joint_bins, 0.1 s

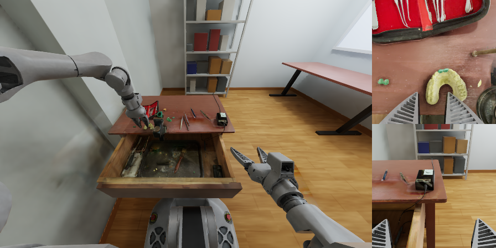R joints -127 3 8 -163 5 -17 5, 346 -261 79, 93 -1 -36, -1 -100 0, 119. L joints -58 54 120 -81 -151 57 47, 567 309 35, 16 0 -99, 2 -100 0, 39. Base. Camera 54 24 512, 74 0 -67, 0 -100 -1

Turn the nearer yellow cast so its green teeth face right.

128 128 128 128 128 128 128 252 129 128 128 128 129 128 127 82 128 128 128
